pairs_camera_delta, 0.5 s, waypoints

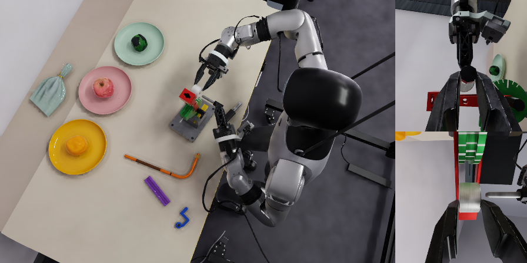R 8 -137 864, -54 84 -6, 83 53 -16, 24. L 59 -72 850, -22 -96 17, 10 15 98, 15. Camera 972, 0 -30 -96

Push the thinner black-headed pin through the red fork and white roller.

R: rotation rx=+0.0 ry=+0.0 rz=+0.1 grip=-24 | L: position x=+2 y=+4 z=-3 rotation rx=+0.5 ry=-0.1 rz=+0.3 grip=-15
